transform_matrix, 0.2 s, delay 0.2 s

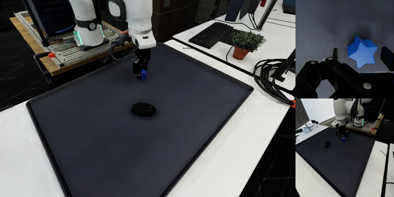R 474 16 35, 0 0 -100, -43 90 0, 72. Camera 912 -364 469, -50 48 -72, 67 74 3
matrix: -0.905 -0.426 0.001 0.474 -0.426 0.905 -0.001 0.016 -0.001 -0.002 -1.000 0.035; gripper: 0.072

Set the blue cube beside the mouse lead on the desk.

matrix: -0.905 -0.426 0.002 0.472 -0.426 0.905 -0.001 0.016 -0.001 -0.002 -1.000 0.035; gripper: 0.032
